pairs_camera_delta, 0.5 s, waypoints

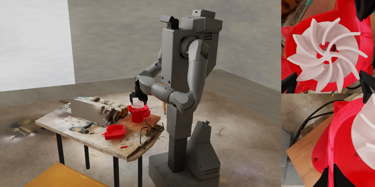R 32 87 2057, 23 92 -33, -93 11 -34, 7. L -18 78 1944, -4 80 60, 100 -3 10, 88. Camera 949, 0 -94 -34

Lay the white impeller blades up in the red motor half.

R: position x=+0 y=+0 z=+0 rotation rx=-0.3 ry=+0.1 rz=-0.7 grip=-7 | L: position x=-2 y=+24 z=+11 rotation rx=-0.3 ry=-0.1 rz=-0.1 grip=-10
